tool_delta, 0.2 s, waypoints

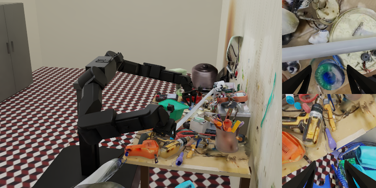R 130 657 1244, 41 86 32, 77 -14 -62, 53. L 353 780 1940, 25 91 -32, -56 -14 -82, 65. Base. Camera 818, 0 34 94, 100 0 0

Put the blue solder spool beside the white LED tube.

R500500500500500500501 L500500500500500500461 B500500500
